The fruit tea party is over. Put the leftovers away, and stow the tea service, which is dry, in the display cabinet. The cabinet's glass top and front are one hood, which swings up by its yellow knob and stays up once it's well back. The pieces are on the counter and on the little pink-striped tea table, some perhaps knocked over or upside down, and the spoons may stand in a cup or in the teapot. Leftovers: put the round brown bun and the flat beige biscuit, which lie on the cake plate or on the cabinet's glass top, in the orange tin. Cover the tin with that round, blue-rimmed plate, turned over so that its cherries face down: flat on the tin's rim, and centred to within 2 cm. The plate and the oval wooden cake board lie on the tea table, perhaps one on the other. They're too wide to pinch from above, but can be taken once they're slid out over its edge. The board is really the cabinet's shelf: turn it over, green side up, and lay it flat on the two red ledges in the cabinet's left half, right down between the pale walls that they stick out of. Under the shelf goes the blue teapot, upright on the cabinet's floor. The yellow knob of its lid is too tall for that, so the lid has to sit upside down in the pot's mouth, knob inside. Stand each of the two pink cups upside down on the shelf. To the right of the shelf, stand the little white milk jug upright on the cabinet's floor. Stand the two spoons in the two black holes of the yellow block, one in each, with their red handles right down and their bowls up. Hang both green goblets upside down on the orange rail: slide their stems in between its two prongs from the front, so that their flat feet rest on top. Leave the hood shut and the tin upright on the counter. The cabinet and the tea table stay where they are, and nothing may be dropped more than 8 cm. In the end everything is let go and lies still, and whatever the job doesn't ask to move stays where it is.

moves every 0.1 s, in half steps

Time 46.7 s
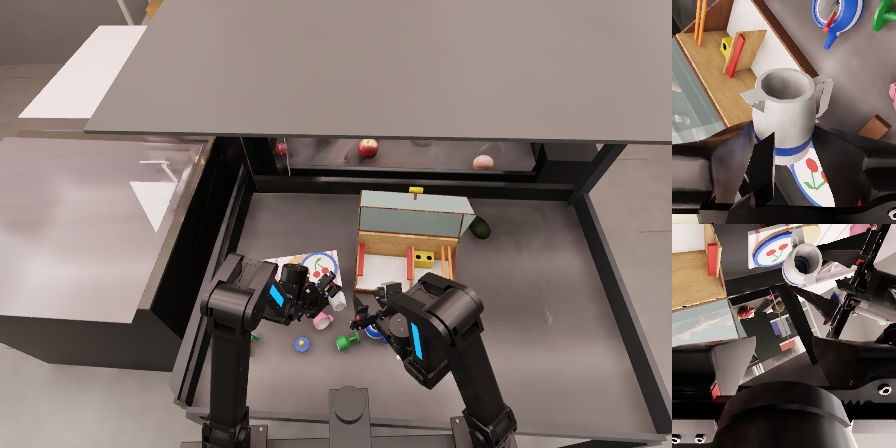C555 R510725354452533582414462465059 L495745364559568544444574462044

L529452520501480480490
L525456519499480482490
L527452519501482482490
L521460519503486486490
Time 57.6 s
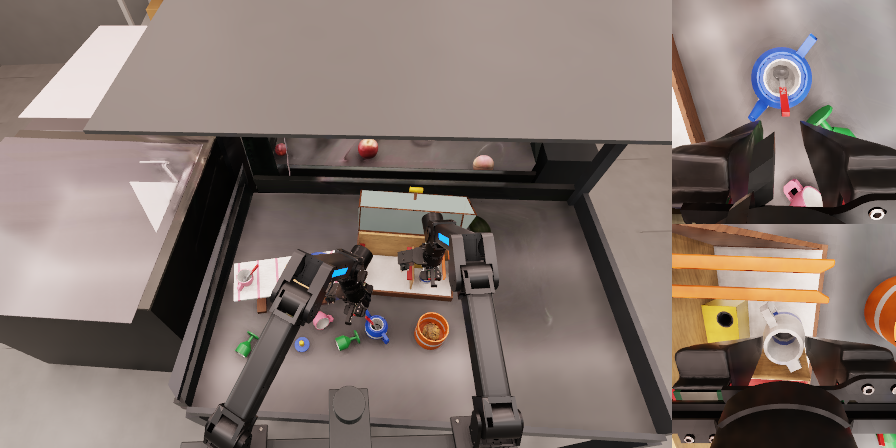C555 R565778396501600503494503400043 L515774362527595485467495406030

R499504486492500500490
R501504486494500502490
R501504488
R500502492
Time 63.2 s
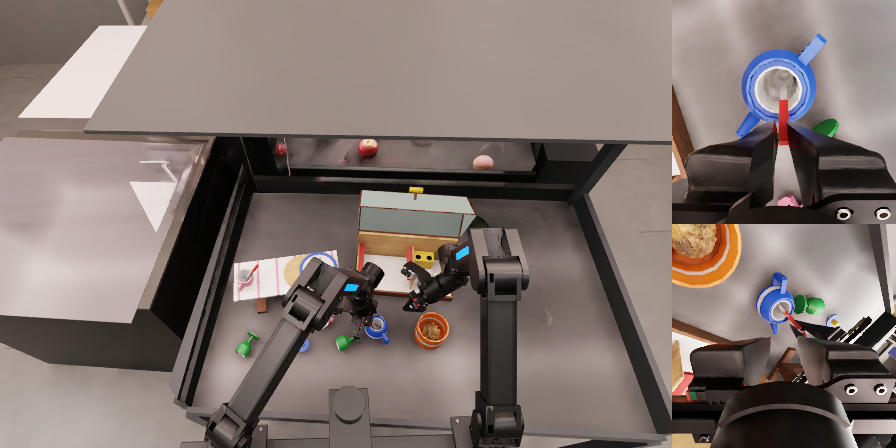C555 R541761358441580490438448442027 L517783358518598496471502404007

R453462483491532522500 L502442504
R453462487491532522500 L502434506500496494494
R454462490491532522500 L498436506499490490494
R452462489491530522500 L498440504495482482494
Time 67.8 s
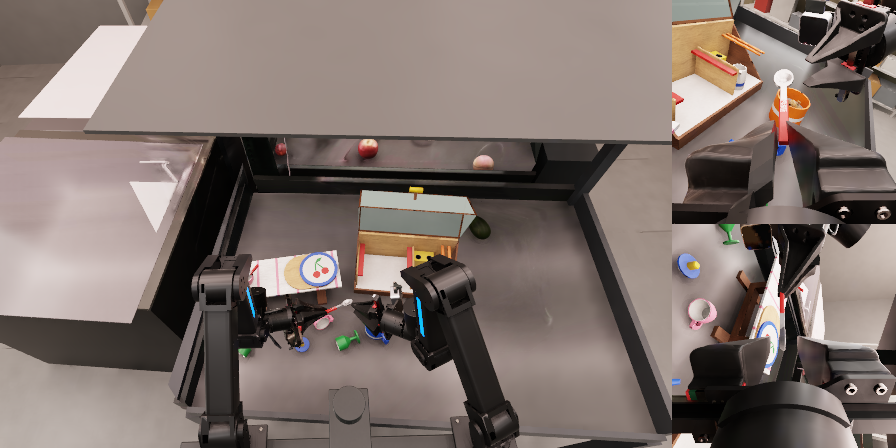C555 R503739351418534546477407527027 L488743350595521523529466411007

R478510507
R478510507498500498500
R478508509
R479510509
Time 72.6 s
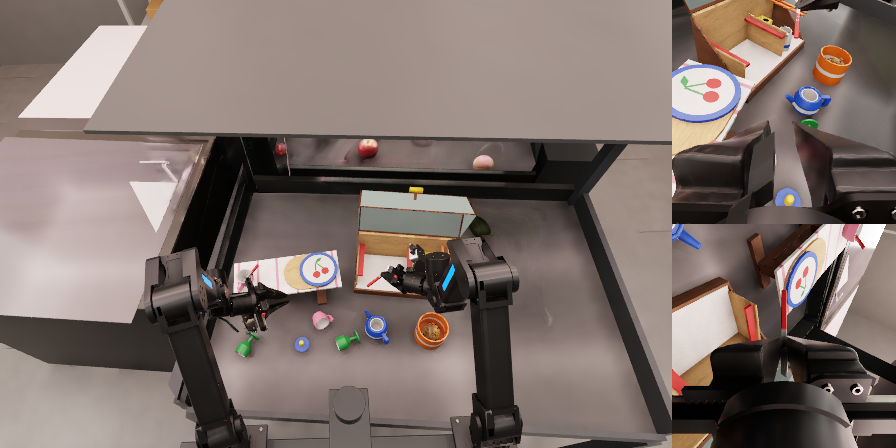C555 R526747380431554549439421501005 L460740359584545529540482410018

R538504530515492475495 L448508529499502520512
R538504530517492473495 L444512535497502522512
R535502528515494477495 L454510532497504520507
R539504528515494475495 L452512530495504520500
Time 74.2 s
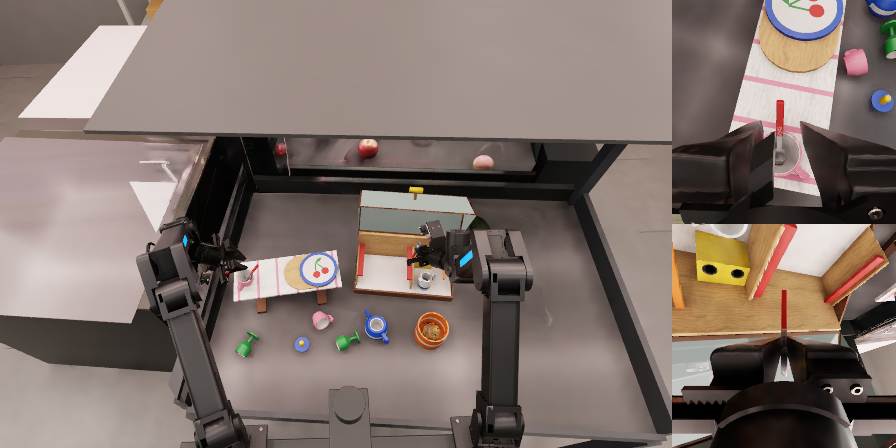C555 R554753404462566565408481465005 L428745388560578517532496405029

R528516534515494477495 L488518503491508514500
R516516529511494483495 L492516498491508510500
R512518531509496486495 L492514498494506508500
R514520529509496488495 L494514498496506508500
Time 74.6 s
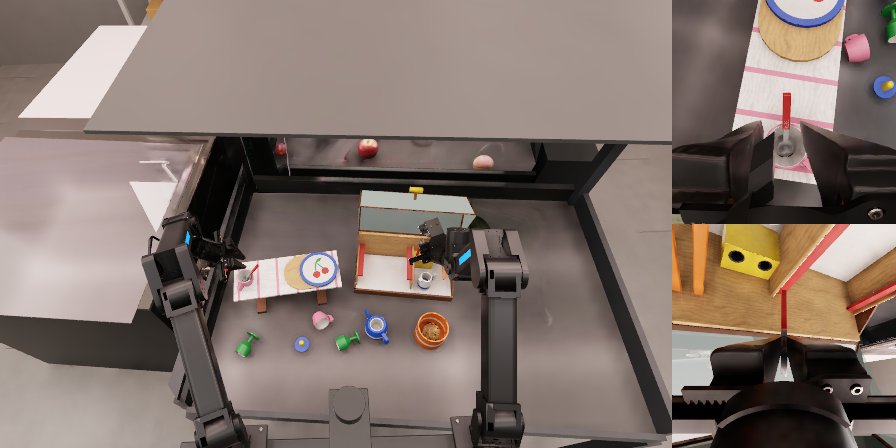C555 R558757410467565568408494461005 L427747389556582513529495404029

R513518523507498490495 L496514498496506508500
R509510517504498494495 L496512498496506508500
R505508514 L496512496496506506500
R503510512502498498495 L496512496496504506500
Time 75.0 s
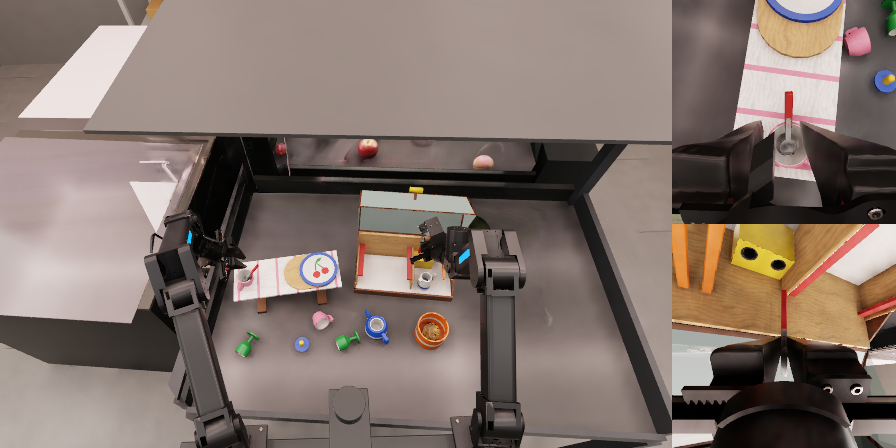C555 R559759413468565569409499460005 L427748389555583511527495404029

R501514510 L496514496496504506500
R499514510 L496514496496506508500
R500510508500500498495 L498512496496506506500
R500508506 L498510494496504506500
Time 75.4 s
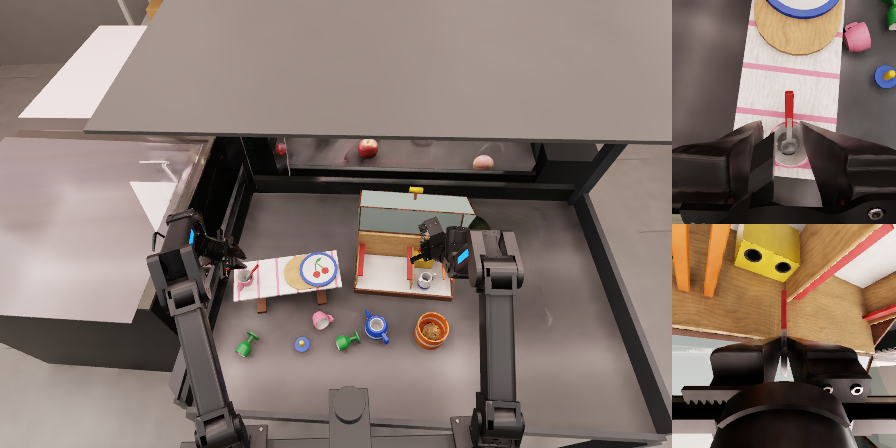C555 R560761414469565570409500459005 L427748390553584509525495403029

R498508506 L496510494496502504500
R498506504 L496510496
R496506502 L496510494
R498504500 L496506496
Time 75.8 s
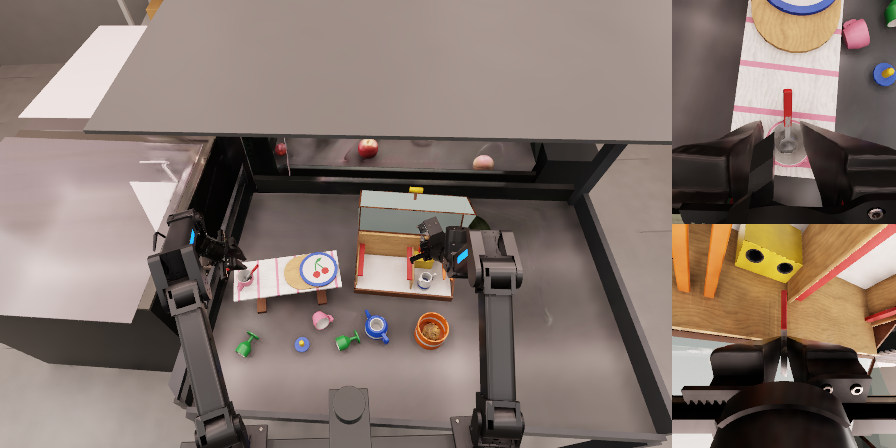C555 R560761415469565570409500459005 L427749389553585508524494403029

L498504498
hold
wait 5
R498504500
R498508500
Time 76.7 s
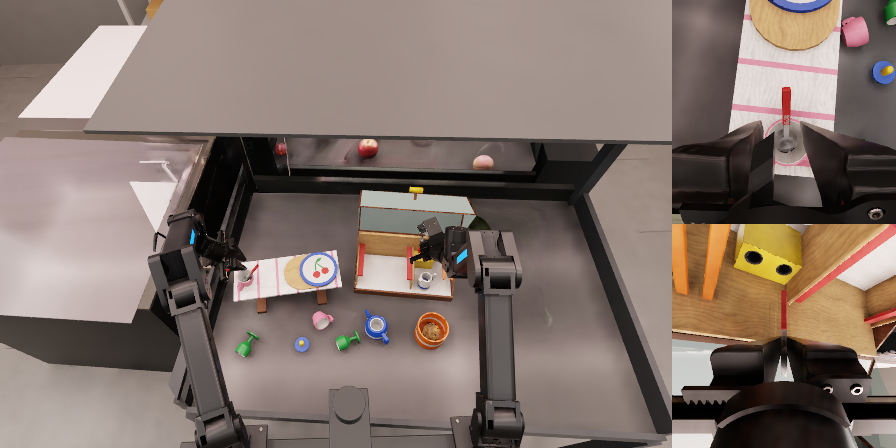C555 R559762415469565569409500459005 L427750389552585507524493403029

R500510498
R502510498504500500495
R504508500
R504510498
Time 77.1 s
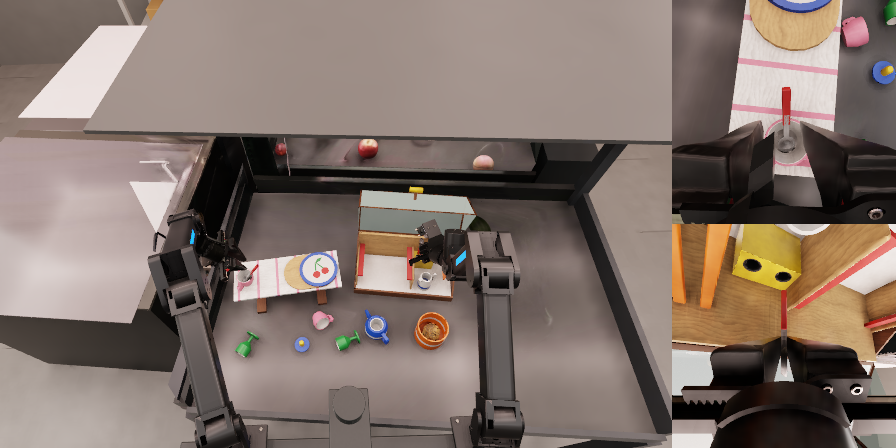C555 R559764415469564570409500459005 L427750389552585507524493403029

R504510498
R504510498
R502512498
R502512502
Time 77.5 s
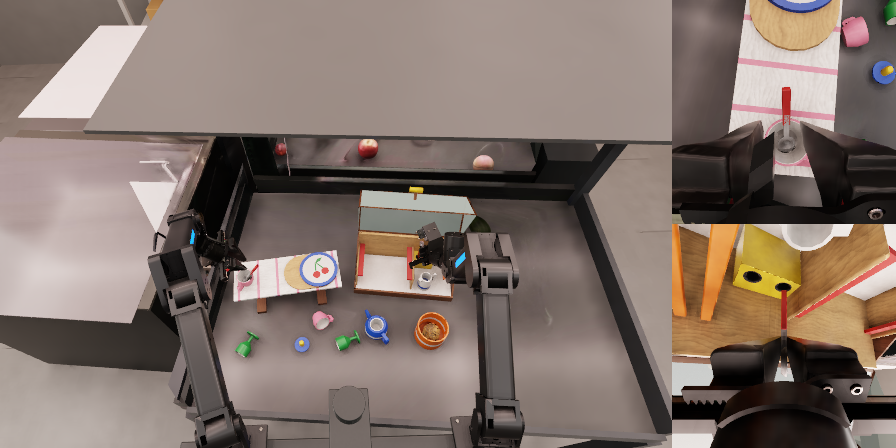C555 R560767414469565570409500459005 L427750389552585507524493403029

R500516502
R500514502
R500514502
R500512502
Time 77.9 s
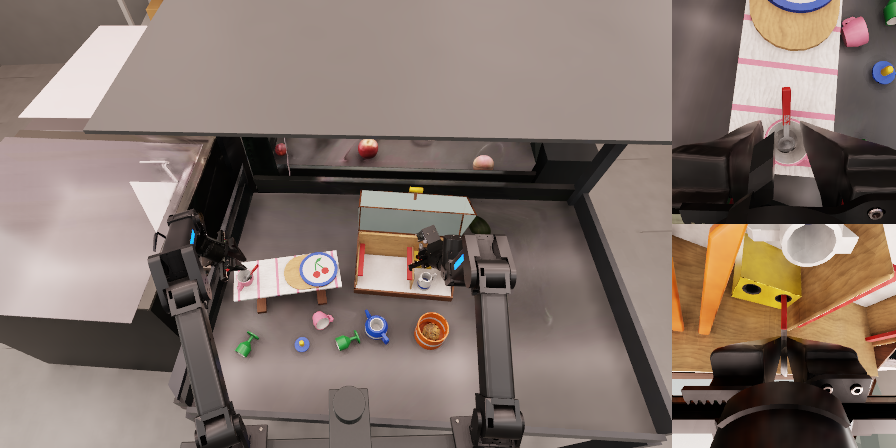C555 R560771414469565570409500459005 L427750389552585507524493403029

R500508502
R500506502
R500508504
R500504502
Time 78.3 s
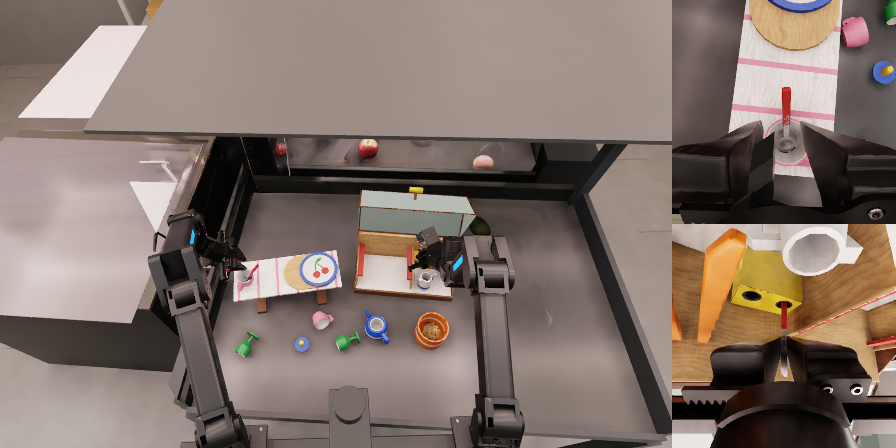C555 R560773414469564570409500459005 L427750389552585507524493403029

hold
R498498502502500500514
R498498502502500500510
R500498502502500500507
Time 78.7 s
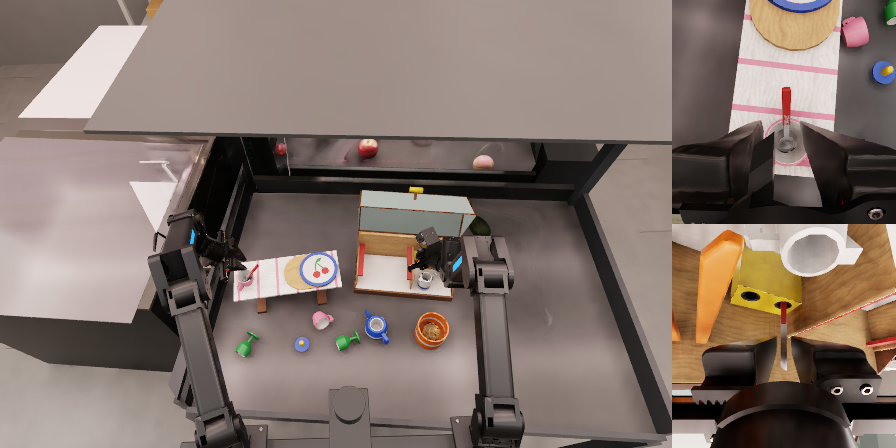C555 R560773414469564570409501459014 L427750389552585507524493403029

hold
hold
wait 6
R502496494 L502498500498502508500
R505492488 L506498500495502518500
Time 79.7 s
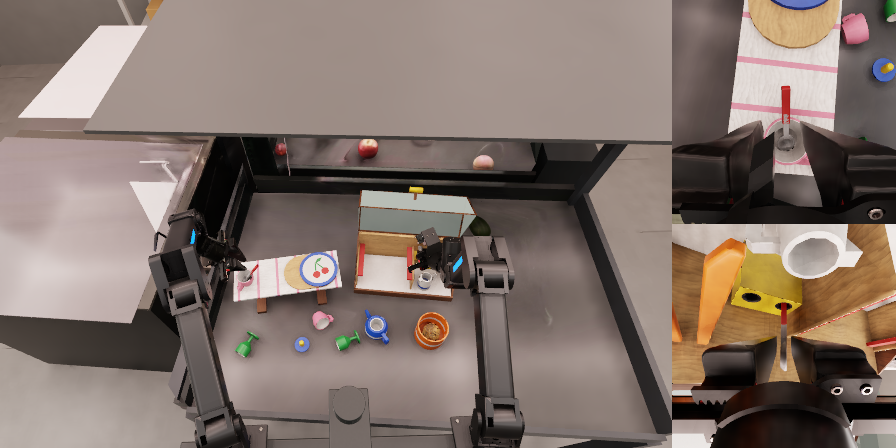C555 R560773413469564570409501460014 L427750389550587506523493403029

R507482482 L508496502495502522500
R507474486 L506490504495500522500
R505474488 L500490504497498518500
R505482488 L498492500497496512500
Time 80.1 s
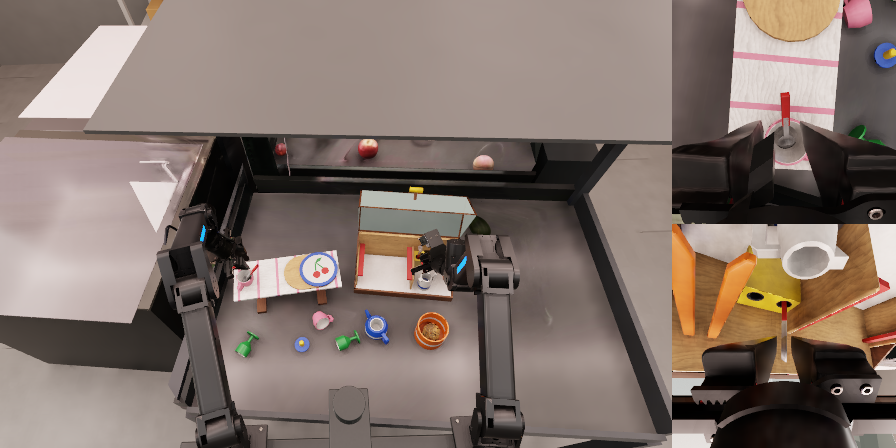C555 R562770410470564570408501460014 L428750389539592502522493403029

R503484490 L496494500500496506500
R502484492 L498494502
R502484492 L498494502
R502488496 L498494500
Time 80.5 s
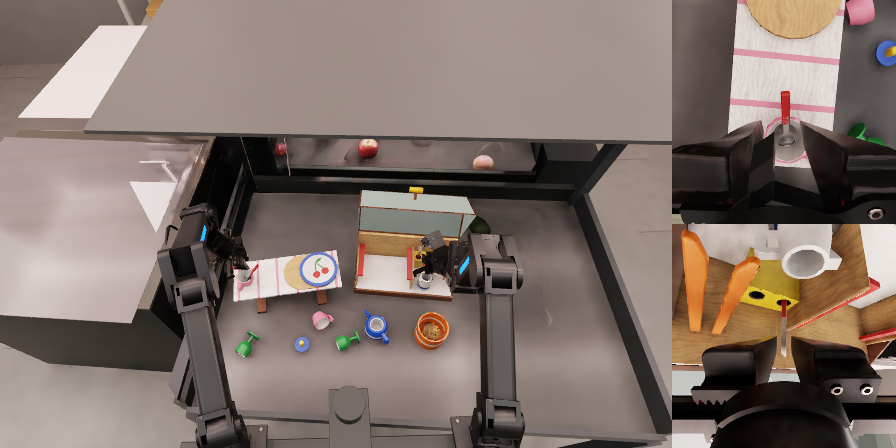C555 R562768408470564570408501460014 L428750389538593502523493403029

R502488496 L498494500
R500488496 L498494502
R500490498 L500498500
R498492500
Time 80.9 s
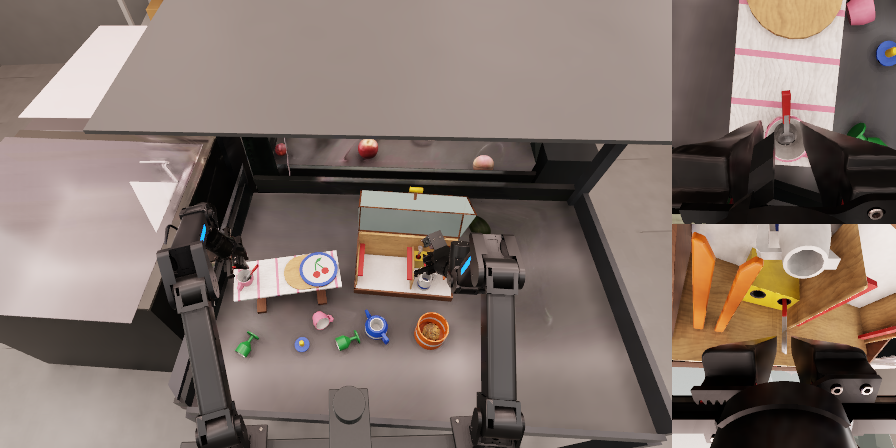C555 R563768407470564570408501460014 L428749389537593503524493403029

R498494500
R498494502
R498494502
R498494502
R498494502
hold
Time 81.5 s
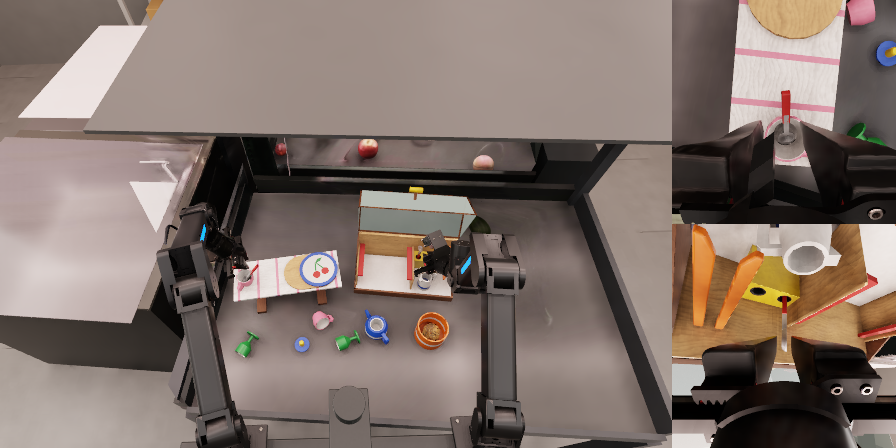C555 R563767408469564571409501460014 L428749389537593503524494403029

hold
hold
hold
L506512502
L512524503
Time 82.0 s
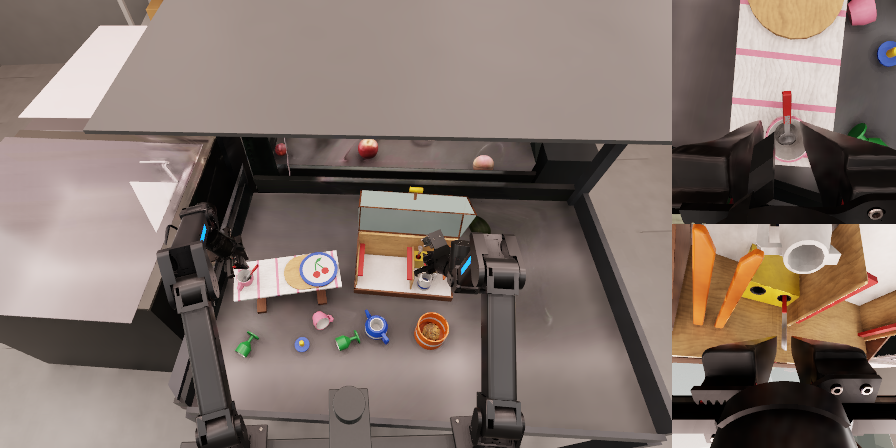C555 R563767408469564571409501460014 L428750390537593504524494403029

L516534501
L516544499
L514548497
L512548499
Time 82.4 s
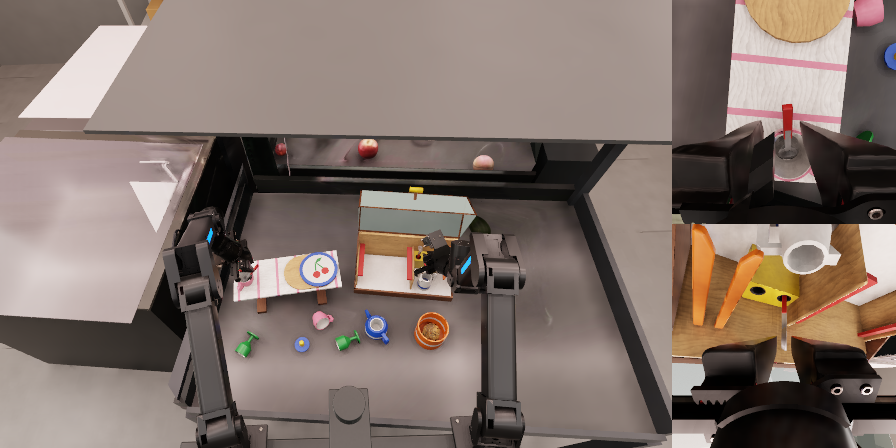C555 R563767408469564571409501459014 L431756390537593504524494403029

L510534499
L508520498
L504510498
L502510498
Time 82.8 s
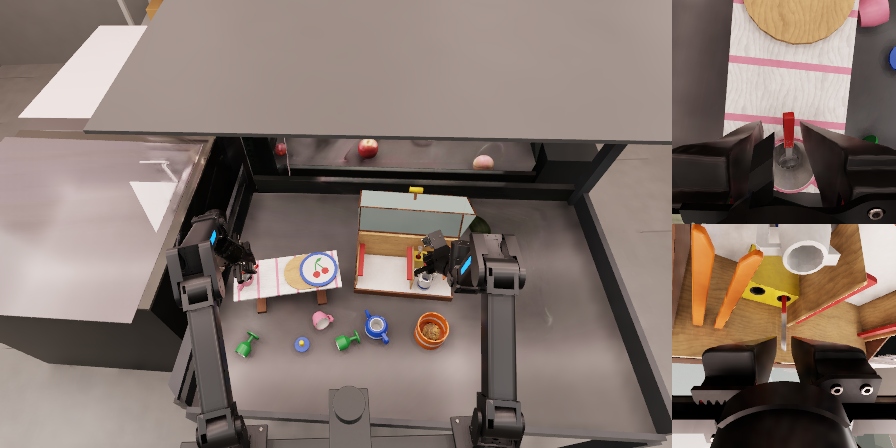C555 R563767408469564571409501459014 L432758390537593504524495403029

L502510496498500500470
L500510496498500500470
L500506498498500500484
L500504498500500500493
